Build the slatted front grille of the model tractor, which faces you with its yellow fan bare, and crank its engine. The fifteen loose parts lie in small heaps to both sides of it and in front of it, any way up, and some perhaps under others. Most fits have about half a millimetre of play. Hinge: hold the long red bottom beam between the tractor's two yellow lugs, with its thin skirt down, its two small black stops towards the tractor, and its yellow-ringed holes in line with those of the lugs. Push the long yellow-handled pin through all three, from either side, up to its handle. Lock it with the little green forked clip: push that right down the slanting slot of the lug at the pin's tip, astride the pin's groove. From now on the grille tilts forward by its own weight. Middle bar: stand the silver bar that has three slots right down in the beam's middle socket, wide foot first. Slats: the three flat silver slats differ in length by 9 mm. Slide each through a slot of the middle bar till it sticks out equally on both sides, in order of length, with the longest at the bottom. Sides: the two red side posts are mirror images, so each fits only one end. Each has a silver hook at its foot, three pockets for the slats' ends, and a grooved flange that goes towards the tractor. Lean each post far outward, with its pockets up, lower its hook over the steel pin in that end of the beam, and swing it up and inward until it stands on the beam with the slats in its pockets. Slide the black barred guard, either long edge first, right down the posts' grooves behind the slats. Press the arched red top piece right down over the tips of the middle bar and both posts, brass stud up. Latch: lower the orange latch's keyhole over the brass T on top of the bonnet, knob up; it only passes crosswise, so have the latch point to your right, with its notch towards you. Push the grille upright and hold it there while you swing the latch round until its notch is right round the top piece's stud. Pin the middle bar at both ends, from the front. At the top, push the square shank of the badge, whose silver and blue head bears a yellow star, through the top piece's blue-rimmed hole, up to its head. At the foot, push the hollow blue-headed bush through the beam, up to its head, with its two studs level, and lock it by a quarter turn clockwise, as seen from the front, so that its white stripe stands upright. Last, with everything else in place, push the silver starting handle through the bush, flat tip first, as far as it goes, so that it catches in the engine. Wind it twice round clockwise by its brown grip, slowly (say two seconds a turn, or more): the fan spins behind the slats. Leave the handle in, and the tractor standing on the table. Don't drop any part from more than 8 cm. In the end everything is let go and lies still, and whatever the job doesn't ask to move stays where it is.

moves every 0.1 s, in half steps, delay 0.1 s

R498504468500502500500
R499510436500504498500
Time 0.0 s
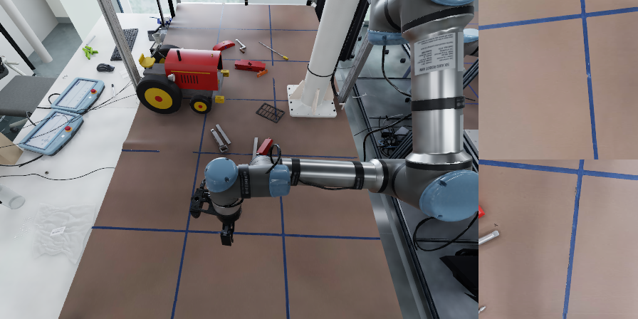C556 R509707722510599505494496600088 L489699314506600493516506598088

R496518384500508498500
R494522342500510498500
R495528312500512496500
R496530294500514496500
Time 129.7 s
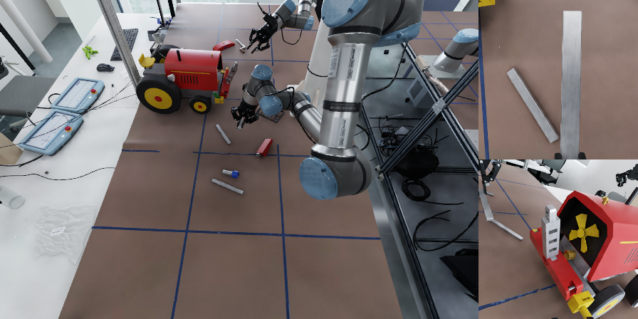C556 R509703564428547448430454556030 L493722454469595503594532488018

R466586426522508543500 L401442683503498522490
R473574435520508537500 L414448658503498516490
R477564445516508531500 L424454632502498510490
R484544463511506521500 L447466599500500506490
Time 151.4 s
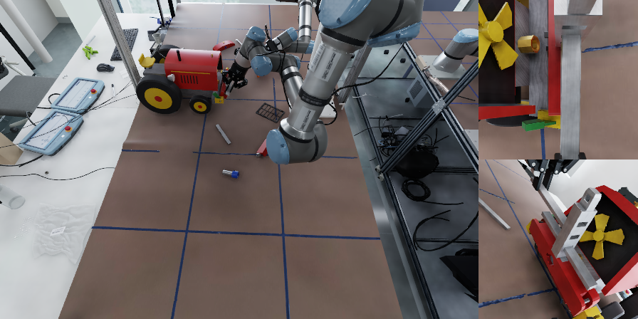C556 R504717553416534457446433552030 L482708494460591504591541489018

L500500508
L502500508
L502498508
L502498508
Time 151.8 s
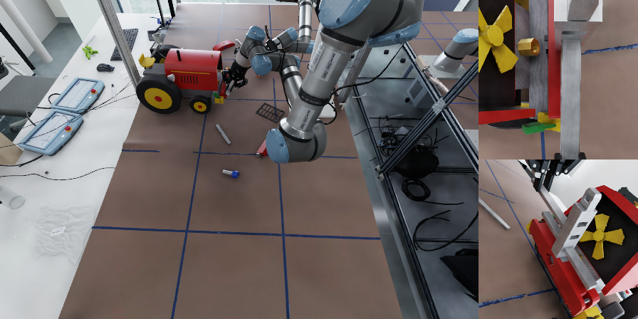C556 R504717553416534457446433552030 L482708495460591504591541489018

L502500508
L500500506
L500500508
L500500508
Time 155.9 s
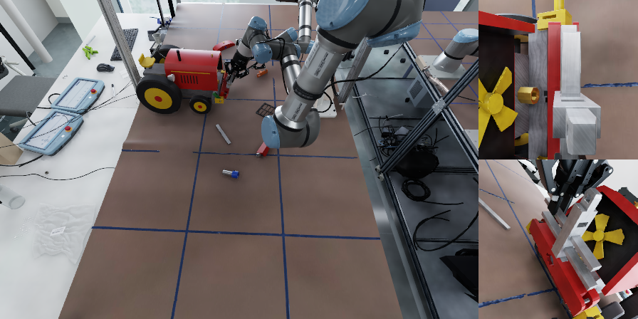C556 R504717553416534457446433552030 L485708513460591503591540489018

L501500514
L500500508
hold
hold
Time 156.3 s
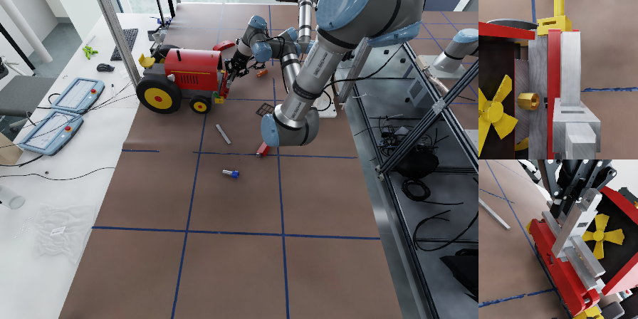C556 R504717553416534457446433552030 L485708515460591503591540489018

hold
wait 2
L500500500502500500514
L500500500502500500510
L500500500502500500510
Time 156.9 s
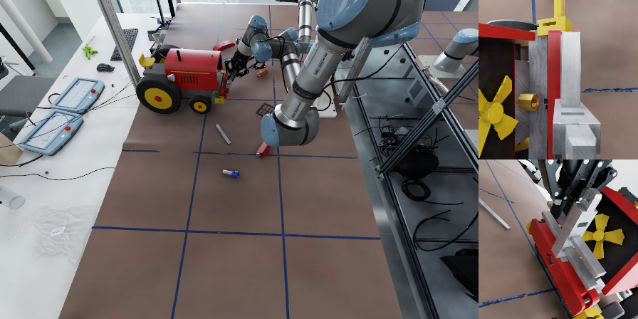C556 R504717553416534457446433552030 L485708515459591503591541489018

L500500498500500500510
L500500498500500500510
hold
hold
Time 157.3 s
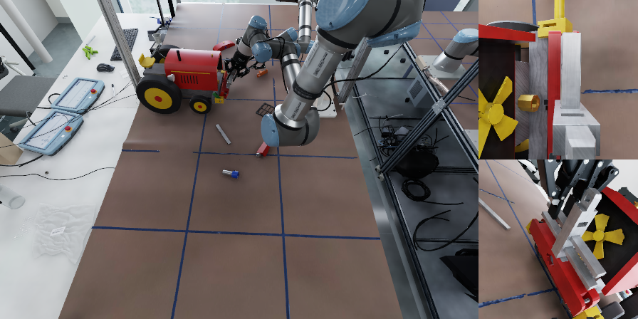C556 R504717553416534457446433552030 L485708515460591504591541489028

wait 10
L514470499
L526438499
L528452455502490492500
L524476413503480484500
L512524369505470476500
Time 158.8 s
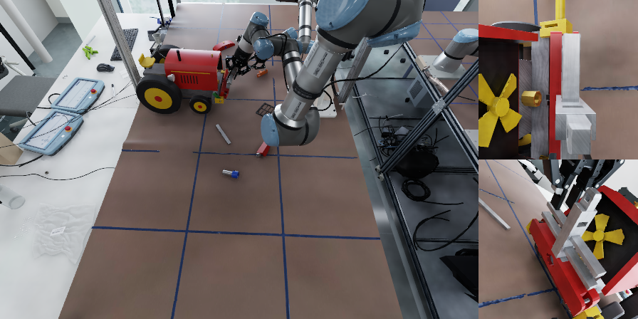C556 R504717553416534457446433552030 L487703513461592503592539491028

L496564336505462470500
L487592320506456468500
L481608313506454466500
L479616309506450466500
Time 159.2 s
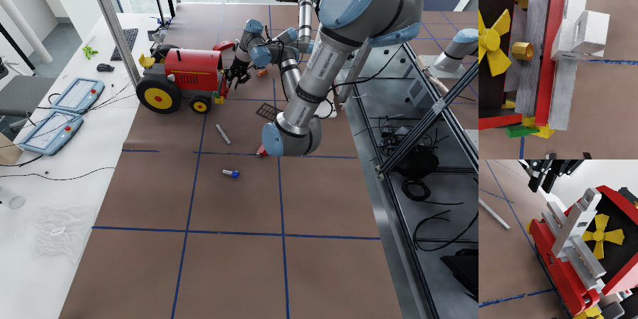C556 R504717553416534457446433552030 L486710493472596500596528507028

L476620305506450466500
L476622303508448466500
L474622303508448466500
L477628309508448468500
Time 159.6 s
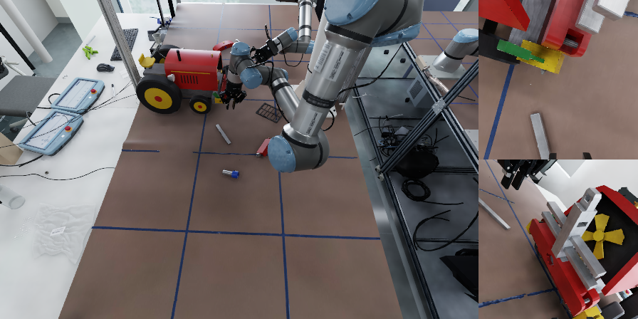C556 R504717553416534457446433552030 L483725470486599498595513528028

L477634317509450470500
L483628363505462478500
L491622406503474484500
L495590446502486490500
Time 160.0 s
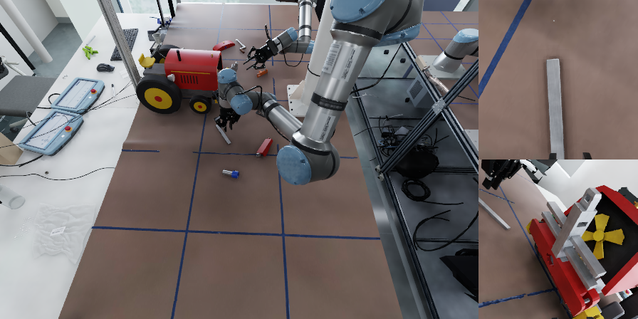C556 R504717553416534457446433552030 L481741451498600500589502545028

L499560472502492494500
L501534486
L502518494
L504510496
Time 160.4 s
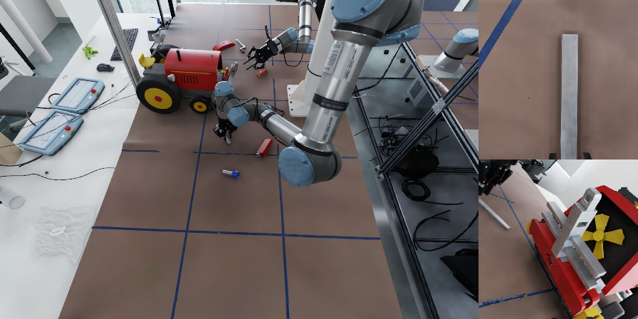C556 R504717553416534457446433552030 L480747447500600500588500548028

L504506498
L504504498
hold
hold
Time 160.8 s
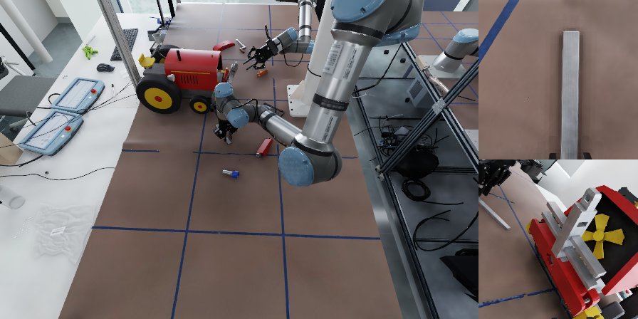C556 R504717553416534457446433552030 L480748447501600501587499548028

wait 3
L496502506
L494504510
L493508512
L491512514
L491514514
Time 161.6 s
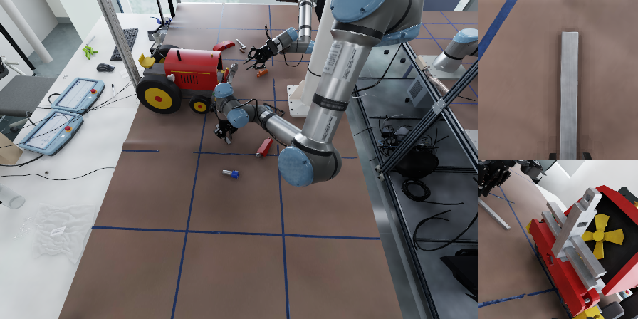C556 R504717553416534457446433552030 L480749448501600501587499548028

L493518512
L494520510
L496520508
L496518506
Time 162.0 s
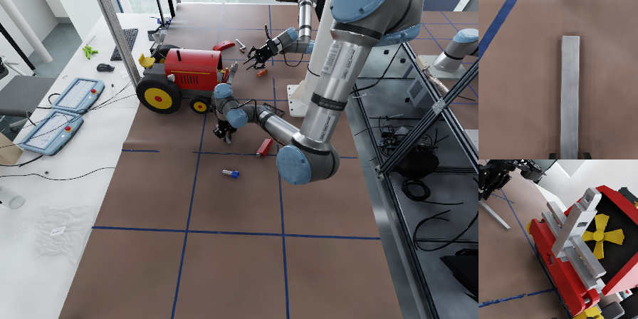C556 R504717553416534457446433552030 L479751449501600501588499548028

L496516504
L498512502
L498508502
L498504502
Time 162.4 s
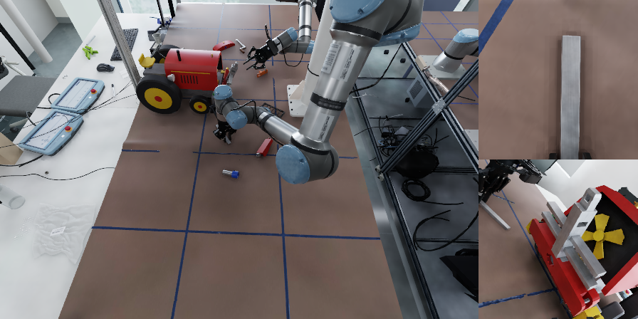C556 R504717553416534457446433552030 L479753449501600501588499548028

hold
hold
hold
L498500500500500500472
L500500500500500500472
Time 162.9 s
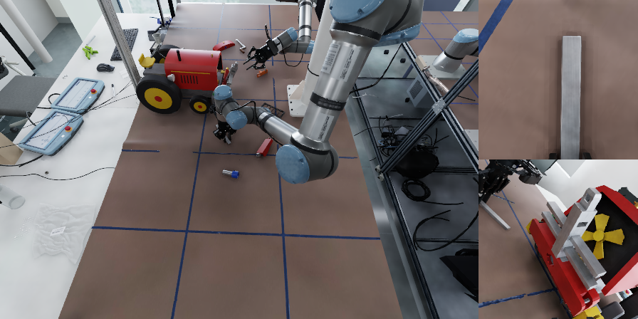C556 R504717553416534457446433552030 L479753450501600501588499548028

L500500500500500500472
hold
L500500500500500500481
L500500500500500500482
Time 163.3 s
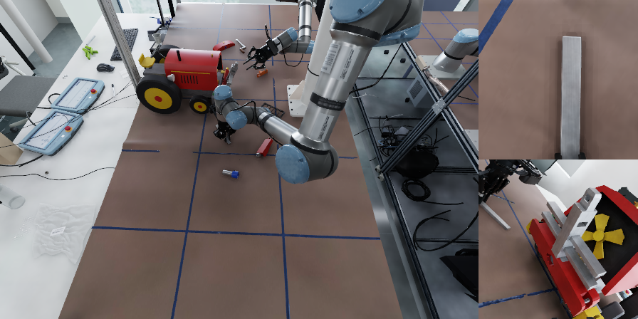C556 R504717553416534457446433552030 L479753450501600501588499548018

L500500500500500500482
L500500500500500500482
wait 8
L500466500
L500432500
L509380516500508504490
L519340527498514508490
L533318554497526516490
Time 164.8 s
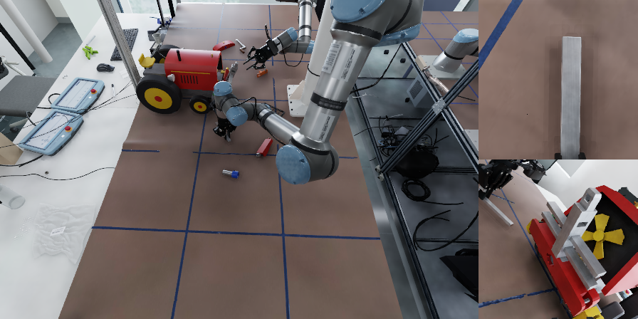C556 R504717553416534457446433552030 L480744451500600501588500547018

L544308576495536524490
L543306596494548532490
L542306614492558538490
L523326639490570549490
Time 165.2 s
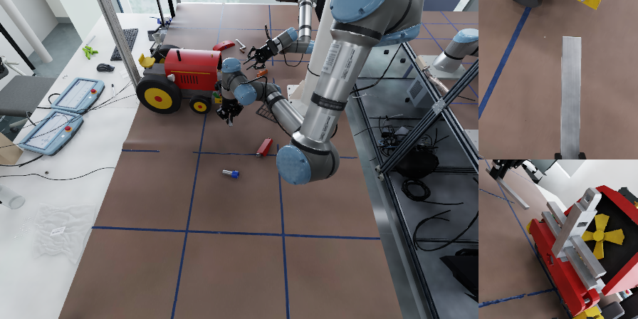C556 R504717553416534457446433552030 L484721461489599499594510532018

L506344660489580557490
L494388655489574555490
L489426643490564549490
L492456613494544534490
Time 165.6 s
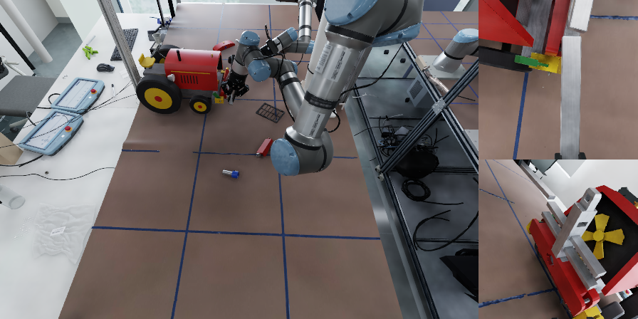C556 R504717553416534457446433552030 L485705479468595502595532501018

L496476586495528522490
L501488564499516512490
L502496548498508506490
L504498534
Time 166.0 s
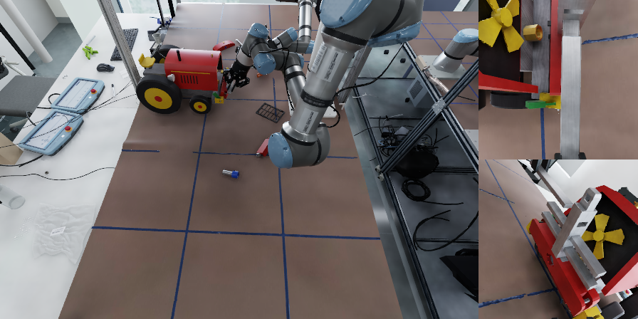C556 R504717553416534457446433552030 L484702489460591505591541490018

L503500524
L503500516
L500500508
L500500504
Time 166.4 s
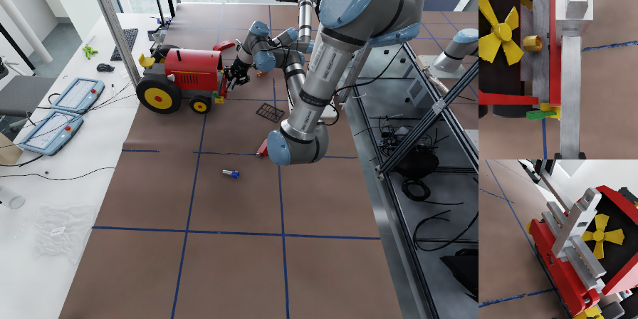C556 R504717553416534457446433552030 L485702492459591505591541489018

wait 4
L500502500502500498490
L500502502
L500502504
L500500504
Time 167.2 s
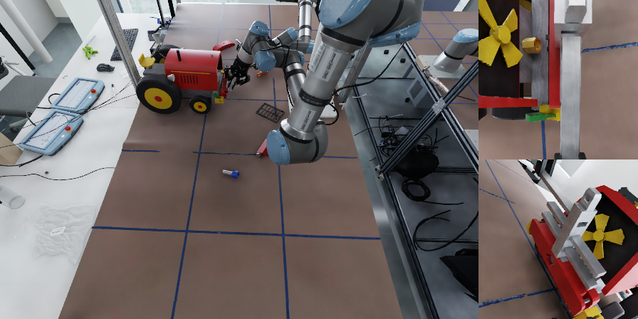C556 R504717553416534457446433552030 L485702492460591505591540489018

L498500506
L500500506
L500498508
L500498508
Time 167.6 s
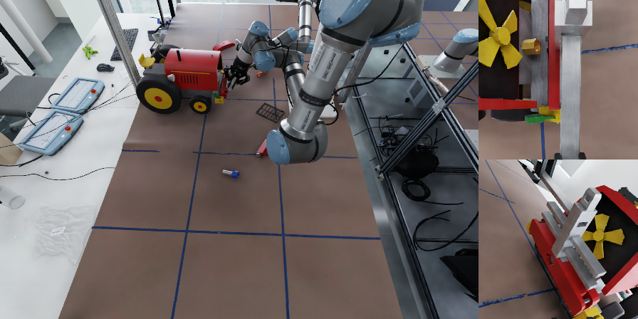C556 R504717553416534457446433552030 L485702493460592505591540489018

L500500510
L500500510
L500500508
L500500508
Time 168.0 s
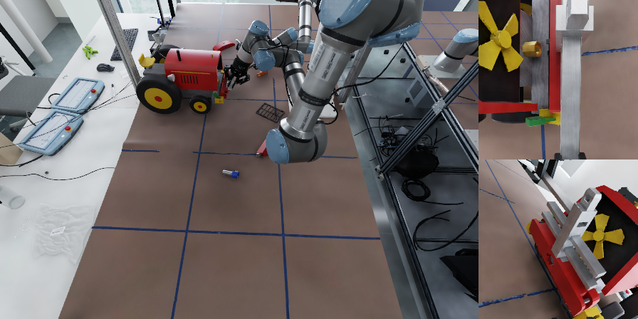C556 R504717553416534457446433552030 L485702494460592505591540489018

L500500506
L502500508
L502500508
L502500508
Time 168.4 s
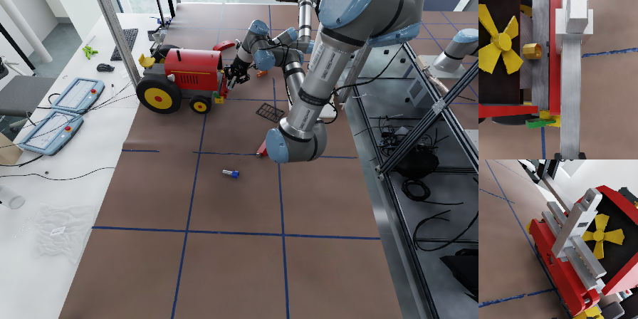C556 R504717553416534457446433552030 L485702495460592505591540489018

L502500508
L502500508
L500500508
L500500510
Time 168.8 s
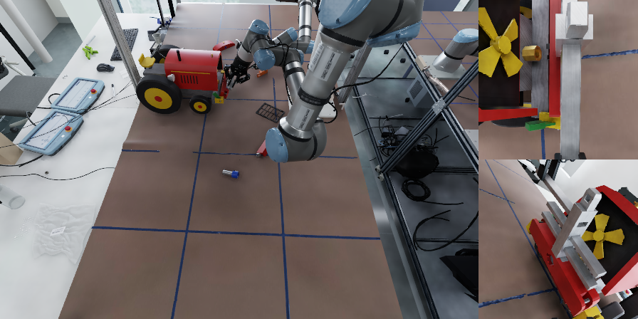C556 R504717553416534457446433552030 L485702496460592505591540489018

L500500508
L500500508
L502500506
L502500508
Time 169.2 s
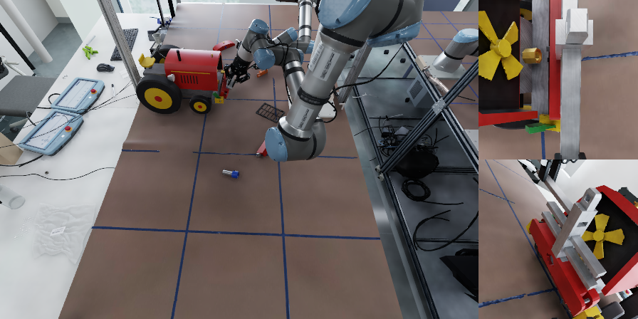C556 R504717553416534457446433552030 L485702497460592505591540489018

L502500508
L502500508
L502500508
L500500508
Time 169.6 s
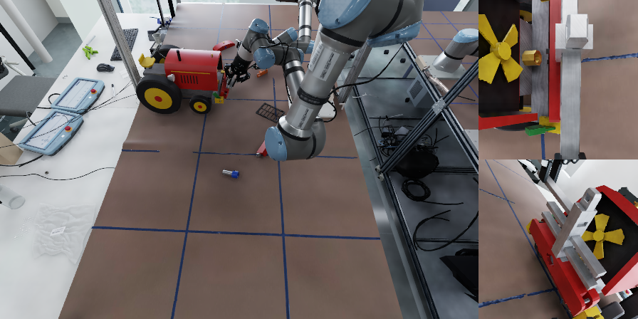C556 R504717553416534457446433552030 L485702498460592505591540489018

L500500508
L500500508
L500500508
L502498506
